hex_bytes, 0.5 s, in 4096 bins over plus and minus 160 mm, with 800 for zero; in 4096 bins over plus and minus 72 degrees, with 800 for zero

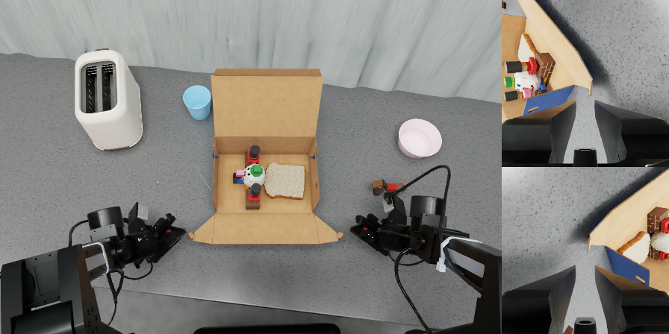R 256 874 212, -49 81 31, -75 -58 31, 22. L -157 875 205, 59 71 38, -56 70 -43, 21. Camera 956, 1 92 40, 100 -1 0

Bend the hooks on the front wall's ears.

8277FB83D7FB7F8806BB481184783180B8087EEBC1
